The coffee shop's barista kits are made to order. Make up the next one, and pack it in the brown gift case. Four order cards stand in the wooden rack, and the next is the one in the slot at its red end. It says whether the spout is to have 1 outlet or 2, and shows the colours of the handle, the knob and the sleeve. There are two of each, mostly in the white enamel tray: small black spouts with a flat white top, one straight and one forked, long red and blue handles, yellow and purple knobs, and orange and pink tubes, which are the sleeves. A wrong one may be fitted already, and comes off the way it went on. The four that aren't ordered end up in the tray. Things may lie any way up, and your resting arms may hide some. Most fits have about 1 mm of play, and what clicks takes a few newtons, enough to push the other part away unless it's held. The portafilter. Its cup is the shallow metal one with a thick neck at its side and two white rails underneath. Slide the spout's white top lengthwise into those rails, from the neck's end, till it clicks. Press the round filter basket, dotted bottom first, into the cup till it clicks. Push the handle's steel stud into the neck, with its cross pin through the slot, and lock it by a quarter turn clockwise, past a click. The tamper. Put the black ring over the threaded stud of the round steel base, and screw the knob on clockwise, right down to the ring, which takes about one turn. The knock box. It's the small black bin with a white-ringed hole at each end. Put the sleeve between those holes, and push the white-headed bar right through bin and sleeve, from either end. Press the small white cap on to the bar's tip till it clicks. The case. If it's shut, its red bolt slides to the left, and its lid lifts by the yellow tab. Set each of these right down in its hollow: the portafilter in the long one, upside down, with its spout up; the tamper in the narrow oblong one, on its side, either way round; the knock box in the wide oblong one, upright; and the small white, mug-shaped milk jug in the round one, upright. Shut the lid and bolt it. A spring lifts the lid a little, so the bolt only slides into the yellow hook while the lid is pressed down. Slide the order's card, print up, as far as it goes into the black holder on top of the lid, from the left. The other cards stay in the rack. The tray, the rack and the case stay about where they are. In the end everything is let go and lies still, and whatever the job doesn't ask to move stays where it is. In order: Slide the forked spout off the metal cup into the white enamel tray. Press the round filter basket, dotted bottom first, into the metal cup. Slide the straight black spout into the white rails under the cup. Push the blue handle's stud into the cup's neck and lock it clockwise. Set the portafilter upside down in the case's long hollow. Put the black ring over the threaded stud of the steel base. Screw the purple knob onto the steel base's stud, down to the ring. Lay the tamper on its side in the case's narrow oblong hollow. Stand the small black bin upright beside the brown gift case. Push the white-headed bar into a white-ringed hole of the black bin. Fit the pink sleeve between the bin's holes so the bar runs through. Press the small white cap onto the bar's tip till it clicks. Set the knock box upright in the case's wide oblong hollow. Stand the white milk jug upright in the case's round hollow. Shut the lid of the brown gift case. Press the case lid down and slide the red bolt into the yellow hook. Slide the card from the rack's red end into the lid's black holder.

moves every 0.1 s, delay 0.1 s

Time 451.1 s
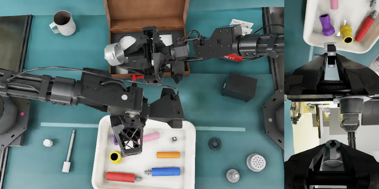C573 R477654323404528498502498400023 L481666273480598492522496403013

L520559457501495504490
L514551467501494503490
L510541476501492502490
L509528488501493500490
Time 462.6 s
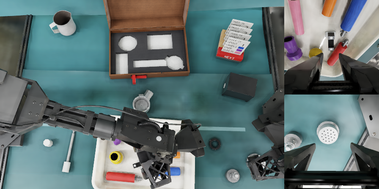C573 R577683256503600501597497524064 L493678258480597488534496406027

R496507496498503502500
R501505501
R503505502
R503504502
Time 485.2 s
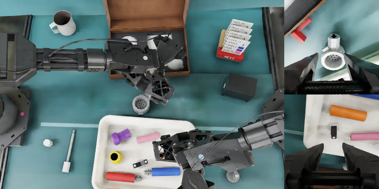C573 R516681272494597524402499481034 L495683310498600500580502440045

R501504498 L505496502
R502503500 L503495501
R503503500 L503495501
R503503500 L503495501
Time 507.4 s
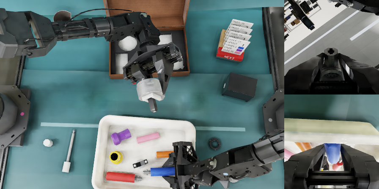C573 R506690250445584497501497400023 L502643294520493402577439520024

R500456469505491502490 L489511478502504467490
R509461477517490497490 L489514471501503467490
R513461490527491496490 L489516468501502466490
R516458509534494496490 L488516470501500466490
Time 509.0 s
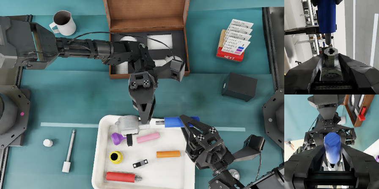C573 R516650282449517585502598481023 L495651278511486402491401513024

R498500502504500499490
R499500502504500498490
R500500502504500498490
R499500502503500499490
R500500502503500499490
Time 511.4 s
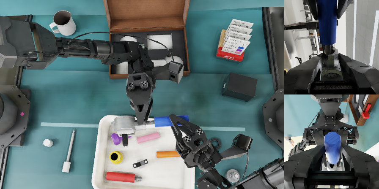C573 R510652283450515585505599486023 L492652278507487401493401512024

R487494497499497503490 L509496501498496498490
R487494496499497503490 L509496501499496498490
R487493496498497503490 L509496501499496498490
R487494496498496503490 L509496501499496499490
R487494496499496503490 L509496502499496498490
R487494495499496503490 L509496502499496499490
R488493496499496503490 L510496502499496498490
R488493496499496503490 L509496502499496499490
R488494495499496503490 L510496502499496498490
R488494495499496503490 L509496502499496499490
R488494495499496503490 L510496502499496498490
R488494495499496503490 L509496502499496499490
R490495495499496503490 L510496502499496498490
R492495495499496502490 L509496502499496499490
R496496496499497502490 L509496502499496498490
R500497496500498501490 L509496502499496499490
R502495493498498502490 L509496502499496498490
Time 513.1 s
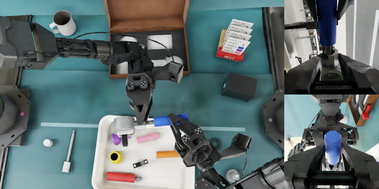C573 R510652283450515586505599486023 L493652278508487401493401512024

R502492489497499503490 L508496502498496499490
R505494492496502503490 L507495502499497498490
R508495494496503502490 L506496502
R503496495496502502490 L504497501
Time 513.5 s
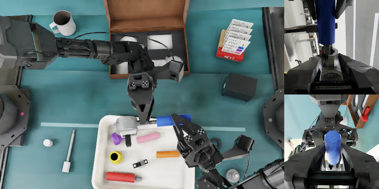C573 R512652283453516587505599485023 L495651278511486402492401513024

R498496495496501503490
R494495495497500503490
R492495495497500503490
R491495495498499502490
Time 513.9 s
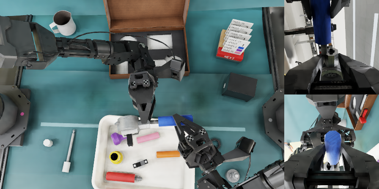C573 R513652283455517588505598483023 L495651278511486402491401513024

R491495494499498502490
R492495494499498502490
R493494494499497503490
R493495494498497503490
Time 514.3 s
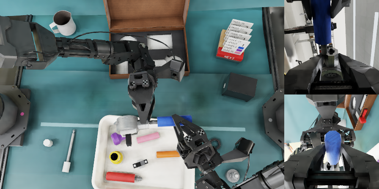C573 R512652283456517588505598484023 L494651278510486401491401513024

R493494495498498503490
R493494494498497503490
R493494495498498503490
R493494495498498503490
R493495494498497503490
R493495495498498503490
R493494495498498503490
R493495495499498503490
R493495494499497503490
R493495495498498503490
R496491495498497503490 L502501500
R500487496497496504490 L502501500
R502484496497495504490 L502501500
R505483496497494505490
R503488495498494503490
R501495494498495502490
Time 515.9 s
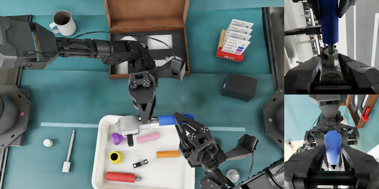C573 R513649283451517586504598482023 L495651278511486402490401513024

R498497495498497502490 L498502500
R497497495498498502490 L498501500
R495497496498499502490 L498501500
R493497496 L498501500
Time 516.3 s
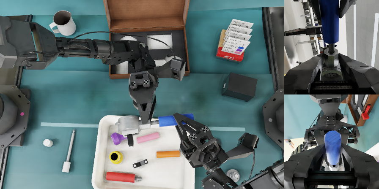C573 R513649283450518585504598482023 L495651278511486402490401513024

R493496495498499502490
R494497495
R495496495
R496497495
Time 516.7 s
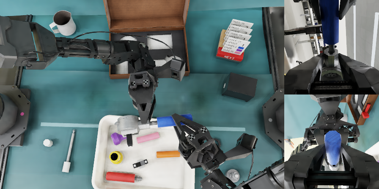C573 R512649282450518585504598482023 L495651278510486402490401513024

R496496495
R496496496
R496496496
R497496496
R497496496
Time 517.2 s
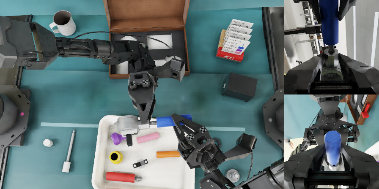C573 R511649282450519585504598481023 L495651278510486402490401513024

R497497497 L501502500
R498497497
R498497497
R498497498 L501502501
R499497498 L501502501
R498497498 L501502501
R499497498 L501502501
R499498498 L501502501
R499498498 L502502501
R499498499 L502502501
R499498499 L502502501
R500498499 L502502501
R499498499 L502502501
R499498499 L502502501
R499498499 L502502501
R499498499 L502502502
R500498499 L502502501
R499498499 L502502501
R497499499 L502502501
R495499500 L502502501
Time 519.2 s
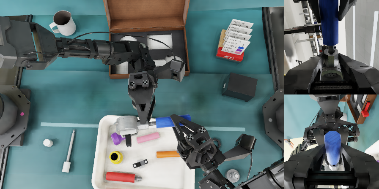C573 R511649282450519584504598480023 L494650278509485401490401514024

R493499500501500499490 L502502502
R493501501502500498490 L501503501
R490501502 L502502502
R487501503 L503502503
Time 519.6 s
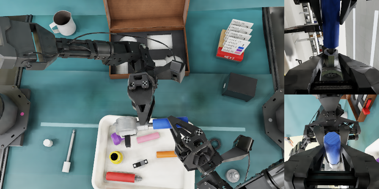C573 R509649281449518584505598481023 L494651277508486401491401513024

R488500503 L504501503
R489498502 L507501505499496501490
R491498503 L509500505499495501490
R492498504 L509499506500495500490
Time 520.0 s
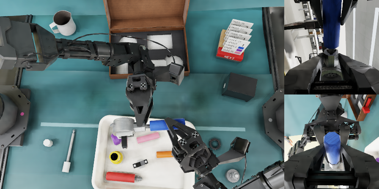C573 R507649280450518584505598482023 L492651276505486401491401514024

R493498504 L510500506500494500490
R493498504 L510500506500494500490
R494498505 L510500506500494500490
R494498505 L511500506500494500490
R494498505 L511500506500494501490
R494498505 L510499506500495500490
R494498505 L510499506500495500490
R494498505 L511500506500494500490
R494498505 L511500506500494500490
R494498505 L511500506500494500490
R494498505 L511500506500494500490
R494507503502499498490 L511500506500494500490
R495515502505498495490 L511500506500494500490
R494505503509498499490 L511499507499494500490
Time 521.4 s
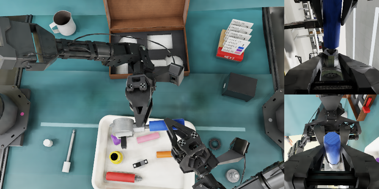C573 R507650280449517585506599484023 L492652276505487401492401513024

R495493505511499502490 L512497507499494500490
R496493505508499502490 L512496508498494500490
R496495505505498502490 L512497507499494500490
R495497504504498501490 L512499507499494500490
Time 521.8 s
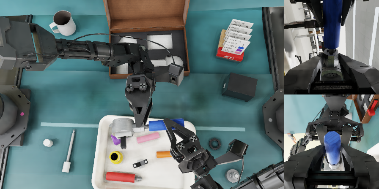C573 R507649280450510586506599491023 L492651276505486401492401514024

R495497504503498501490 L512499507500494500490
R495497504 L512500507500494500490
R495497503 L512499507500494500490
R495497503 L512499507500494500490
R495497504 L512499507500494500490
R495497504 L512499507500494500490
R495497503 L512499507500494500490
R495497503 L512499507500494500490
R495497503 L512499507500494500490
R495497503 L512499507500494500490
R495497504 L512499507500494500490
R495497504 L512499507500494500490
R495497504 L512499507500494500490
R495489505499499503490 L512499507500494500490
R495480507497499506490 L512499507500494500490
R495482508490500505490 L512499507500494500490
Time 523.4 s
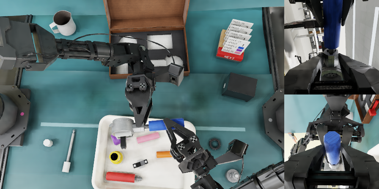C573 R507649280449510586505600492023 L492651276505486401491401514024

R495485510484501504490 L512501507500494500490
R495496506482501501490 L512503507500494501490
R495505504484500498490 L511503507500494501490
R495503504489500499490 L511503507500494501490
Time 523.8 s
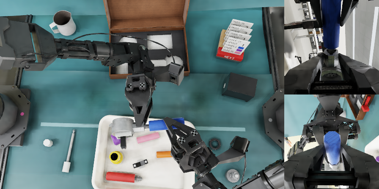C573 R507649280450524583506597475023 L492650276505486401491401514024

R495501504494500500490 L512502507500494501490
R496501504497500500490 L512501508499494501490
R496499504 L512501508499494501490
R496500504 L512501508499494501490
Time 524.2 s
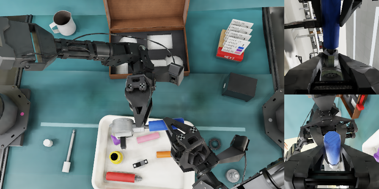C573 R507649280450527582506596472023 L492651276505486401491401513024

R496500504 L512501508499494500490
R495499505 L512501508499494500490
R496499504 L512501508499494501490
R496499504 L512501508499494501490
R496499504 L512501508499494501490
R496499504 L512501508499494500490
R496499504 L512501508499494500490
R495500504 L512501508499494501490
R495500504 L512501508499494501490
R496499504 L512501508499494501490
R498499502 L512501508499494501490
R501499500498498499490 L512501508499494500490
R505499499499498500490 L512501508499494500490
R509498499 L512501508499494501490
R512506497503497498490 L511502507499494501490
R514513495506497496490 L509502507499496501490
R513505498508499499490 L507502507499497501490
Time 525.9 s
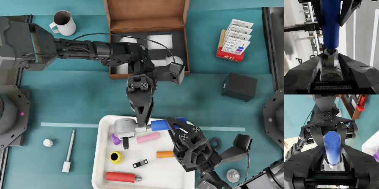C573 R509649280449525582506597475023 L494651276508486401491401513024

R512496501509501502490 L505502507
R508498501507501502490 L503501506
R504501500504501501490 L501503506
R501504499 L499505505
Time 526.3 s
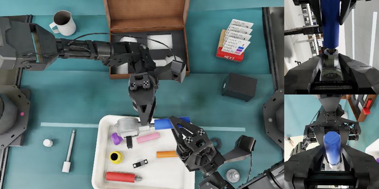C573 R510648281449518584504598482023 L495650277510484402490402515024

R498503499 L500505504
R498502498 L500504503
R498500497 L500503503
R499500498 L501502504
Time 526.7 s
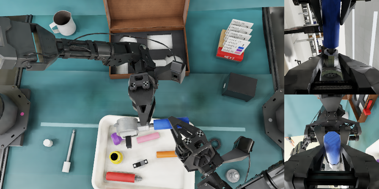C573 R510649281449517585504598483023 L494650277509485402491401514024

R499500498 L502503504
L502503504
L502503504
L502503504
L502503504
L502502504
L502502504
L502503504
L502503504
L502503504
L502503504
L502503504
R504498503 L502503504
R508496507499499500490 L502503504
R503498504499497500490 L502503504
R498502503498495500490 L502502504
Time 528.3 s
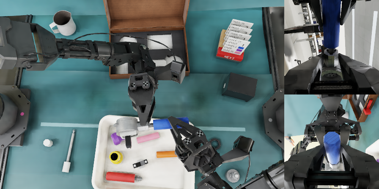C573 R510649281448517584505598483023 L494650277509485402491401514024

R495502502498496500490 L501502503
R493501501499497501490 L502501503
R491500501 L503500503
R489500500 L504499503500497499490
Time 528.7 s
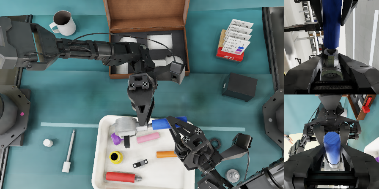C573 R509649281446518582505598481023 L493651277507486401492401514024

R489499500 L505499503500497499490
R489498498 L506499504499496499490
R490497499 L507498504499495500490
R491497499 L508498504499495500490
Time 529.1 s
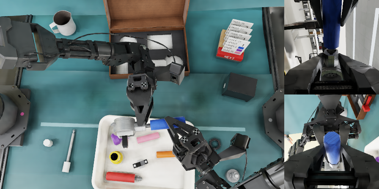C573 R508650281447518583505598481023 L492651277505486401492401513024

R492497500 L509498504499495500490
R492497499 L509498504499495500490
R492498499 L509498504499495500490
R492498499 L509498504499495499490
R492497499 L509498504499495499490
R492497499 L509498504499495500490
R492497499 L509498504499495500490
R492497499 L509498504499495500490
R492498499 L509498504499495499490
R492498499 L509498504499495499490
R492497499 L509498504499495500490
R493506498502497498490 L509498504500494500490
R494515497505496496490 L509498504500494500490
R493505498509497499490 L510498504499494499490
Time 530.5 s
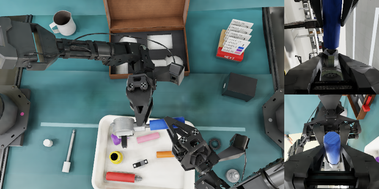C573 R507651281447517583506598483023 L492652277505487401493401512024

R494492499511497503490 L511495504498494499490
R495491499508497502490 L511494505498494499490
R494494499505496502490 L511495504498494499490
R494495499504496502490 L510496504499494499490
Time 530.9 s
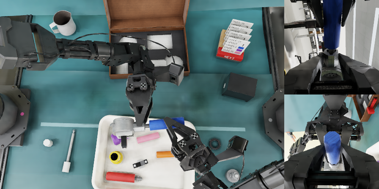C573 R507650281447511584505599490023 L492652277505486401493401513024

R494496499503496501490 L510497504499494499490
R494495499503496501490 L510497504499494499490
R494496499502497501490 L510497504499494499490
R494495498502497502490 L510497504499494499490
R494496499502497502490 L510497504499494499490
R494496498502496501490 L510497504499494499490
R494496498502496501490 L510497504500495499490
R493496498502496501490 L510497504500495499490
R493496498502496501490 L510497504499494499490
R494496498502496501490 L510497504499494499490
R494496498502496501490 L510497504500495499490
R494496498502497502490 L510497504500495499490
R493487501499497504490 L510497504499494499490
R493479502497498506490 L510497504499494499490
R493480504490498505490 L510497504500495499490
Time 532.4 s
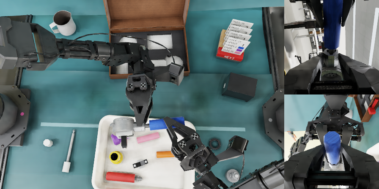C573 R507650281447511584505599491023 L492652277505486401492401514024

R493482505484499505490 L510497504500495499490
R494492502482499502490 L510498504500495500490
R494501499484499500490 L510499504500495500490
R494500499490499500490 L510499504500495500490
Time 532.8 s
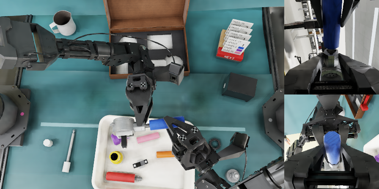C573 R507650281447525581506596474023 L492651277505486401492401514024

R494498499494499501490 L510498504500495500490
R494496500497499501490 L510497504499494499490
R494496500497498501490 L511497504499494499490
R494496501498498501490 L511497504500494499490
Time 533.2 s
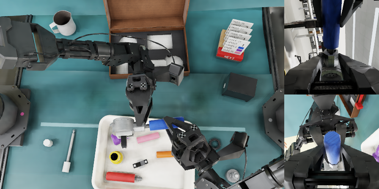C573 R507650281447528580506596471023 L492652277505486401493401513024

R494496500 L510497504499494499490
R494496500 L510497504499494499490
R494496500 L510497504499494499490
R494496500 L511496504499494499490
R494496500 L510497504499494499490
R494496500 L510497504499494499490
R494496500 L510497504499494499490
R494496500 L510497504499494499490
R494496500 L510497504499494499490
R494496500 L511497504500494499490
R497496499498497501490 L510497504499494499490
R500496497499497500490 L510497504499494499490
R504497497499497500490 L510497504499494499490
R508498497 L510497504499494499490
R511508494503497498490 L510497504499495499490
